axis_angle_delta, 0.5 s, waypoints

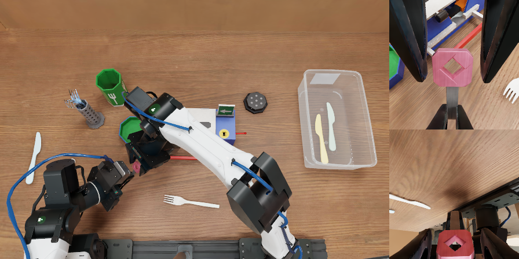R 216 123 148, -39 48 -78, -78 -62 1, 42. L 194 152 123, 48 -61 -63, -78 -62 1, 8. Camera 53 -32 861, 35 1 -94, -1 -100 -1

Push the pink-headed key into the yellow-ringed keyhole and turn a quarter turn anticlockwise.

right position: 0.0 0.0 0.3; rotation: 0.55 -0.83 -0.01 0.5; gripper: 1.7
left position: 0.0 0.0 0.0; rotation: -0.87 -0.05 0.49 0.1; gripper: 0.1
